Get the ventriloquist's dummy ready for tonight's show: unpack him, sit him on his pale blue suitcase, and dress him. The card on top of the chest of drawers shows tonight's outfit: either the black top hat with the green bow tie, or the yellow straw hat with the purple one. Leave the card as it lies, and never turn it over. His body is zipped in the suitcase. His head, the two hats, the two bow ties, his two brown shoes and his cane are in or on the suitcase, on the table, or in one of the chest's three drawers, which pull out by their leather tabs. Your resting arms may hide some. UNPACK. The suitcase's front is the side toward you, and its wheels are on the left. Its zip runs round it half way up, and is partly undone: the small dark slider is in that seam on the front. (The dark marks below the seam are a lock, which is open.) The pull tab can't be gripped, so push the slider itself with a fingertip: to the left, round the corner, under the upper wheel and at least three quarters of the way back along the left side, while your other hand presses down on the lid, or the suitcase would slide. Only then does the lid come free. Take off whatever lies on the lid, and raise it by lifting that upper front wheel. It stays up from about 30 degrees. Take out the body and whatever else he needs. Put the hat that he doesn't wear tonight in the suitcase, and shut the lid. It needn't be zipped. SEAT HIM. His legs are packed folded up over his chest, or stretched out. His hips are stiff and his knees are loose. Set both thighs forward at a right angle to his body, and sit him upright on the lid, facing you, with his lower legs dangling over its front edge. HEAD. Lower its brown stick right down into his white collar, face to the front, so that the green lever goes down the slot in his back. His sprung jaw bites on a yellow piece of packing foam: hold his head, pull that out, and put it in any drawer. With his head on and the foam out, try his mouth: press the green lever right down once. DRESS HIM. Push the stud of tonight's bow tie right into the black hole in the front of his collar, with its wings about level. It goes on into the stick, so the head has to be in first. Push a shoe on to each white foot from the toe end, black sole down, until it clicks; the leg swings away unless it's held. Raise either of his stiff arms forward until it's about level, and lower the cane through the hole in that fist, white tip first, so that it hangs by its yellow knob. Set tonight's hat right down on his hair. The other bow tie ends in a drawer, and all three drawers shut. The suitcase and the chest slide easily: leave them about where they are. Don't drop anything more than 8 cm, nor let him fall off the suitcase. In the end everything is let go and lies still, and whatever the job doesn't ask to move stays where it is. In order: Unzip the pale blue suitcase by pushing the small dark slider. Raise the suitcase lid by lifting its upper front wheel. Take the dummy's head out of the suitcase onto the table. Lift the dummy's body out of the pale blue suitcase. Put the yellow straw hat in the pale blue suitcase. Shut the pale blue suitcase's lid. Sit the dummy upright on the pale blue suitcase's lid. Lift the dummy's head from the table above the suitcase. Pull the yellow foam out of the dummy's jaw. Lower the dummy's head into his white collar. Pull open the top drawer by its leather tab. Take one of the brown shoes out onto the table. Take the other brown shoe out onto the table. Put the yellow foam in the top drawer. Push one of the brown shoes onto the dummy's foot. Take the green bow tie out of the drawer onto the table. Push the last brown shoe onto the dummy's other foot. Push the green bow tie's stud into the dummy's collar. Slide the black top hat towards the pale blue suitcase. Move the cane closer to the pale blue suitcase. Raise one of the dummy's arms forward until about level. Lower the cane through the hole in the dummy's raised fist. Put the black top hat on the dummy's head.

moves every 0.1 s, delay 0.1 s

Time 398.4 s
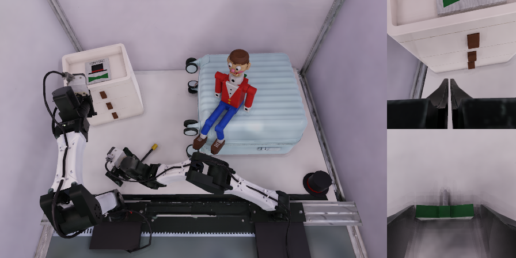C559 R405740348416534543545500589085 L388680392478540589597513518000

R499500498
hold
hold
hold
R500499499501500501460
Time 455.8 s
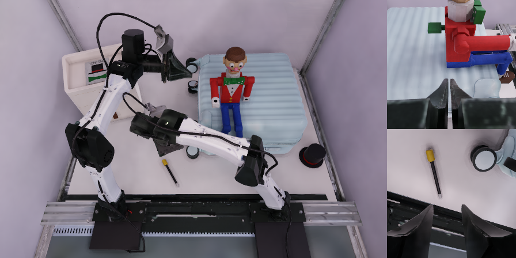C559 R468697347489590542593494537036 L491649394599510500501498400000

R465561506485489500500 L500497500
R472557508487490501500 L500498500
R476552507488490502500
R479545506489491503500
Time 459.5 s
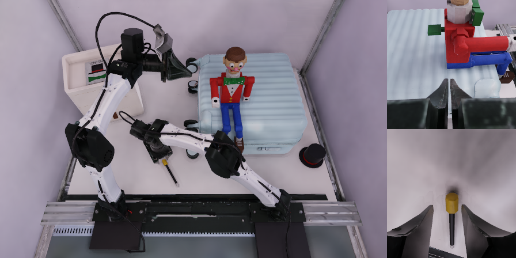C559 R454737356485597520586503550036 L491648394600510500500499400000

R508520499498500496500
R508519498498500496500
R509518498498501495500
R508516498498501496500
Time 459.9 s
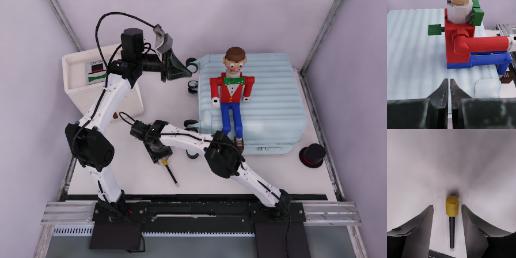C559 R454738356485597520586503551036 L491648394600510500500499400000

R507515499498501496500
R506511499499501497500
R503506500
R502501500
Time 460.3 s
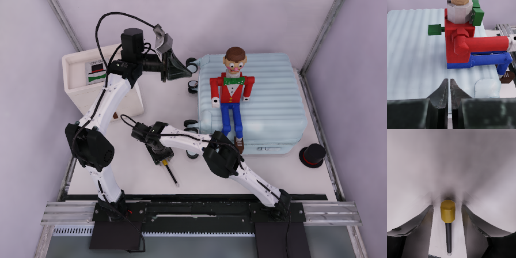C559 R456742355488598518586501550036 L491648394600510500500499400000

R499498500
R499497500
R499497501
R499497500
R499497501
R500497500
R499497501
R499497500
R499497500
R499498500
R500497500
R499498500
R499498500
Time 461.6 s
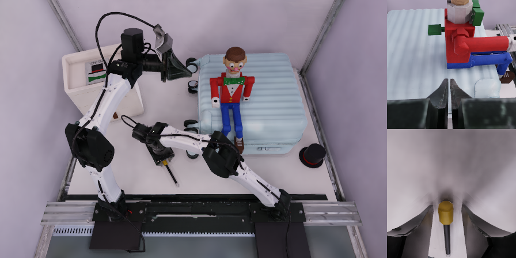C559 R456743355489598518587500550036 L491648394600510500500499400000

R499498500
R500498500
R500498500
R500498500500500500464
R500498500500500500464
R500498500500499500477
R500498500500499500483
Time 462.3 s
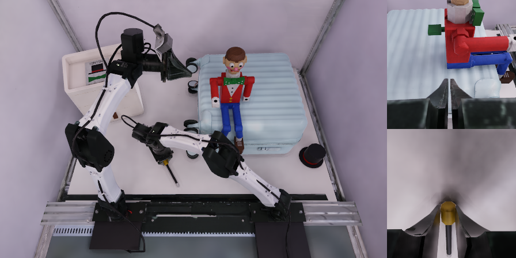C559 R456743355489598519587500550017 L491648394600510500500499400000

R500498500500499500483
R500498500500500500483
R500498500
hold
R500498500
R500498500
hold
R500498500
R499498501
R499498501
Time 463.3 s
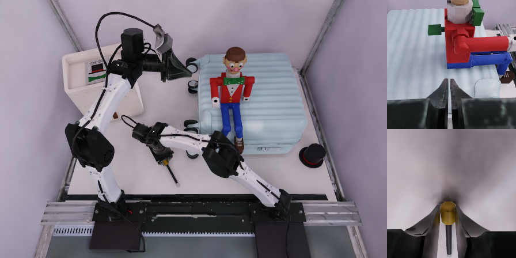C559 R456743355489598518587500550017 L491648394600510500500499400000

R499499501
hold
R501502499
R501502499
hold
hold
R501502500
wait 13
R500494499
R501488498
R505471491502498500490
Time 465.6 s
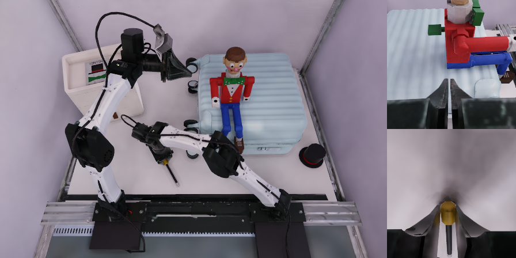C559 R456742355489598519587500550017 L491648394600510500500499400000

R508455484504496500490
R513437476507494502490
R516424468511491503490
R520421465515488504490
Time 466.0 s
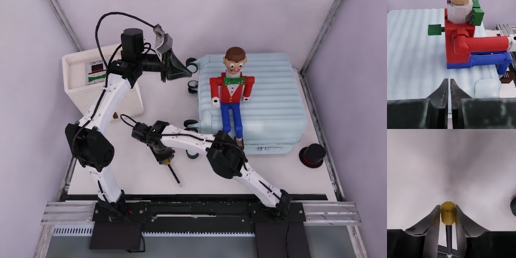C559 R459734351490597520586498552017 L491648394600510500500499400000

R523425467517486504490
R526432473521485505490
R526435479525484506490
R522437487530484509490
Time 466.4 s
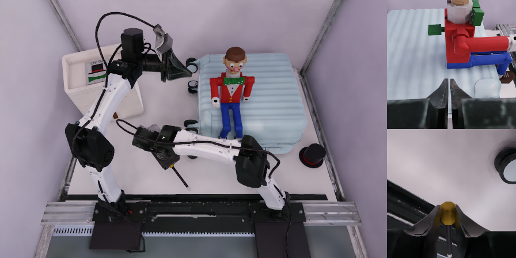C559 R469709338481592534577492564017 L491648394600510500500499400000

R516434493533483513490
R509434501535485516490
R505435506536487518490
R500434511537490521490 L505506490500500496500
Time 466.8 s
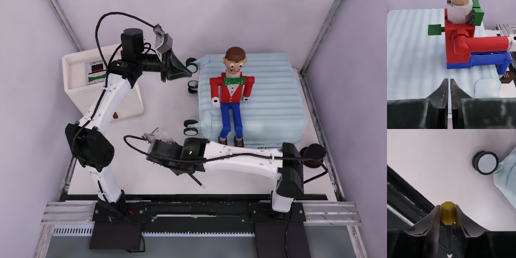C559 R477692333464576554566480572017 L491648394600510500500499400000

R498433512537493522490 L510512481500500492500
R499427512537497525490 L514516473500500489500
R500420512536500527490 L518507472504500486500
R507415511534504529490 L521500473507500484500
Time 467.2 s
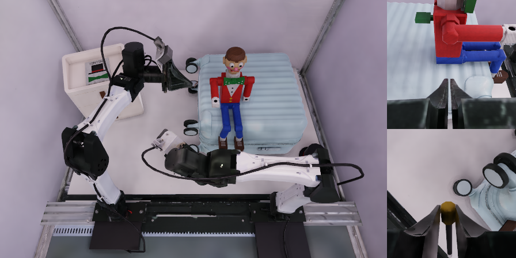C559 R480677334447547570565469570017 L493657387600505500500493400000

R513411510532507530490 L520499473508499483500
R521411508528511531490 L519499475507498483500
R528412506524513532490 L519498476506498484500
R535417504519515532490 L521493483506497486500
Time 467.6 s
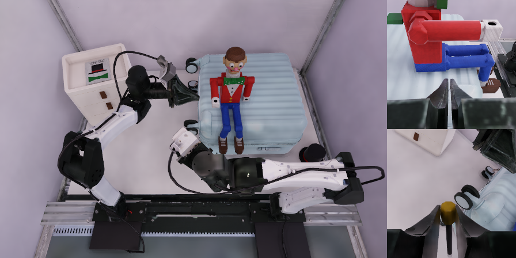C559 R485658336442515580574468559017 L498662378600494498498494400000

R542421503516515532490 L523489490505497489500
R549428501511516533490 L525487497505496492500
R554434500508515533490 L526492502503496494500
R540453500504511525490 L527496506501496496500
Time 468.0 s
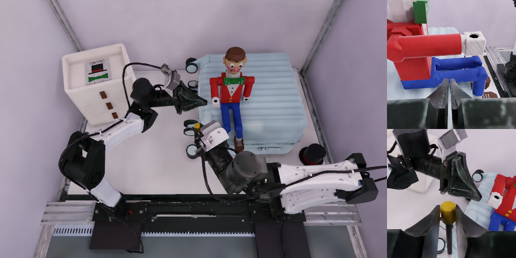C559 R499636336456484588590486542018 L505660372599485497497499400000

R524470500502507516490 L528498510500496497500
R509485500502503507490 L523496512500496498500
R499494498 L517492512501496498500
R495497497 L511493511501496499500
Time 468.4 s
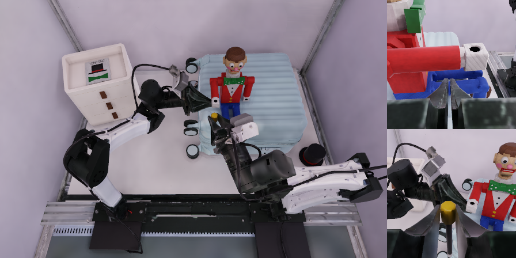C559 R506628337466477591594499535018 L511660372599484497497498400000

R493498497 L508496510501496499500
R492499497 L507499509501497500500
R493500498 L507500508
R494500498 L507500508
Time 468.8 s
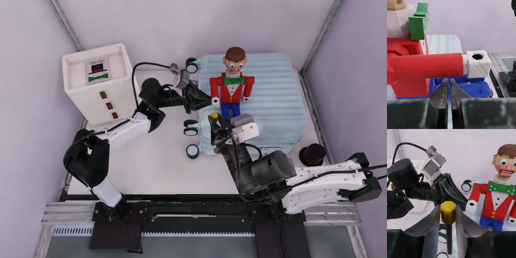C559 R506628336465477591594498535018 L511659373599484499498497400000

R496499499 L507499508
R497498499 L506500507
R498499499 L504501505
R498499499 L502502503
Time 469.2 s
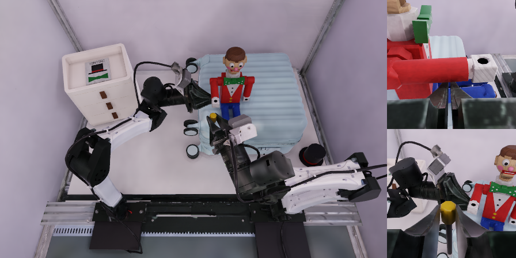C559 R505628336464476590593498536018 L513659374599483500500499400000

hold
hold
hold
hold
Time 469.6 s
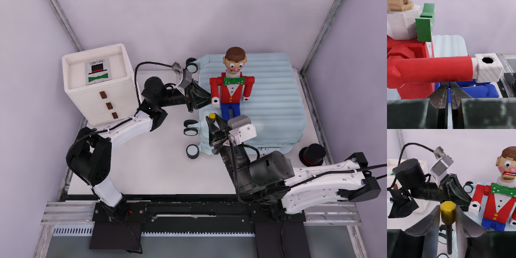C559 R504628336464476590593497537018 L513659375599484501500499400000

hold
R502492503500503501490
R502484506500505501490
R504467512500511501490
R510450519500515503490
R516446525500518504490
R520451528500518503490
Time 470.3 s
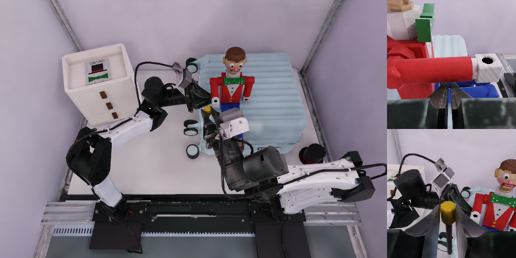C559 R502617339471474592596497529018 L513659375599484501500499400000

R520469532499514501490
R518483535499509500490
R516494538499505499490
R510497537
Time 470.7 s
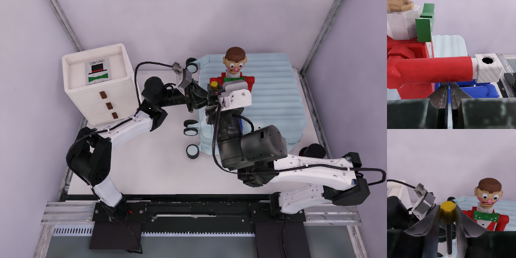C559 R507610350485474595599497515017 L513659375599484501500499400000

R507495524
R506493520499497502490
R507492517500497503490
R509491519500498504490
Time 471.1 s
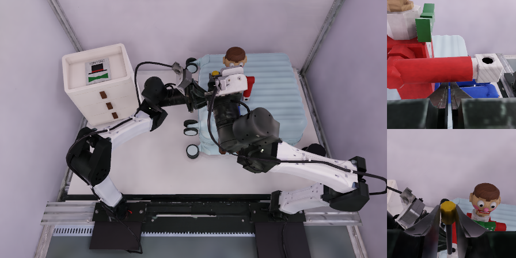C559 R507611358483475595599495516018 L513659375599484501500499400000

R510492515500499504490
R508495511500498504490
R507497508500499504490
R508498508500500504490
